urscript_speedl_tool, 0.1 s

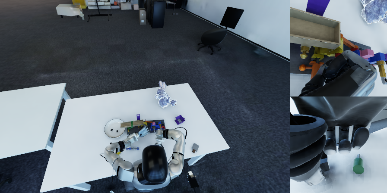R 135 1002 275, 32 93 -16, 29 7 96, 21, tips 7 -80 134, 6 -113 132, 13 -77 86, 27 -80 86, 39 -82 70. L 26 943 477, 29 63 73, 86 -50 9, 15, tips 9 79 132, 5 107 131, 10 78 86, 25 81 82, 38 84 71. Camera 1011, 1 75 66, 100 -2 0

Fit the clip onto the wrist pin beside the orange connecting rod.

speedl(in_tool([0.007, -0.006, -0.012, 0.03, 0.02, 0.00]), a=5) # right
rq_move(199) # right
set_thumb([0.000, 0.000, 0.000]) # right
set_index([0.000, 0.000, 0.000]) # right
set_middle([0.000, 0.000, 0.000]) # right
set_ring([0.000, 0.000, 0.000]) # right
set_little([0.000, 0.000, 0.000]) # right
speedl(in_tool([0.000, 0.000, 0.000, 0.00, 0.00, 0.00]), a=5) # left
rq_move(255) # left
set_thumb([0.000, 0.000, 0.000]) # left
set_index([0.000, 0.000, 0.000]) # left
set_middle([0.000, 0.000, 0.000]) # left
set_ring([0.000, 0.000, 0.000]) # left
set_little([0.000, 0.000, 0.000]) # left
